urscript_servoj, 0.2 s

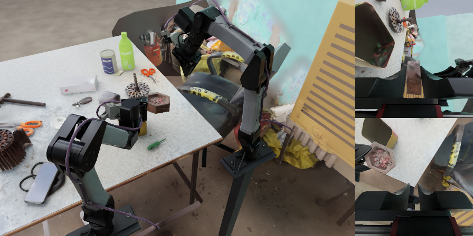R joints 19 97 116 -84 -4 -8, 315 -191 274, 37 20 -91, 47 -88 -1, 24. L joints -47 88 36 43 -22 -86, 330 3 179, 90 -42 -16, 9 -18 98, 39. Camera -426 276 829, 64 -36 -68, -49 -87 0
servoj([0.3358, 1.6944, 2.0191, -1.4638, -0.0745, -0.1328]) # right
rq_move(185) # right
servoj([-0.8117, 1.5358, 0.6274, 0.7428, -0.3767, -1.5014]) # left
rq_move(141) # left

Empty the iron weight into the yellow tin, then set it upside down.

servoj([0.2157, 1.6565, 1.9394, -1.4385, -0.1403, -0.2646]) # right
servoj([-0.7389, 1.4212, 0.6479, 0.6993, -0.3829, -1.4838]) # left
rq_move(255) # left
